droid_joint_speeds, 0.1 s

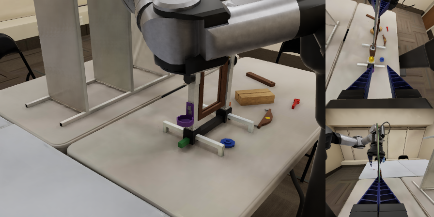R joints -36 -58 30 -92 28 -60 -2, 380 -52 359, 3 100 4, 100 -3 0, 2. L joints -57 71 -32 -101 117 78 130, 356 114 322, -8 -69 -72, -98 -9 19, 45. Camera -206 912 640, 58 -68 -45, -76 -65 0

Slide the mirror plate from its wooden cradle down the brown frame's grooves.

[0.00, 0.00, 0.00, 0.00, 0.00, 0.00, 0.00, 1.00, -0.32, -0.19, 0.16, 0.15, -0.07, 0.25, -0.16, 0.57]
